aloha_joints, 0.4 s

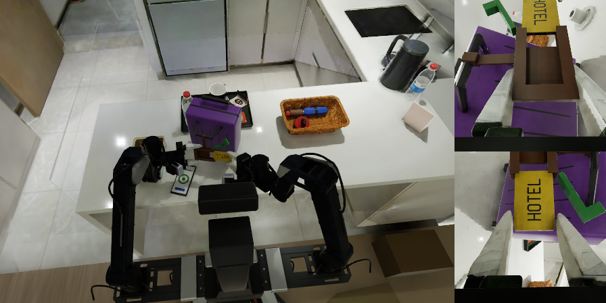R joints 41 120 -33 -70 -5 -76, 376 -29 163, 77 56 -32, 40 -2 92, 45. L joints -11 141 -60 -70 -73 81, 425 91 144, 10 -99 -6, -41 1 -91, 58. Camera -155 9 1018, 55 -3 -83, -9 -100 -2
[-0.192, 2.468, -1.046, -1.215, -1.272, 1.406, 0.59, 0.714, 2.095, -0.572, -1.225, -0.092, -1.333, 0.45]

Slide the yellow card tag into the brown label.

[-0.192, 2.468, -1.046, -1.214, -1.272, 1.405, 0.17, 0.721, 2.099, -0.598, -1.196, -0.095, -1.329, 0.00]
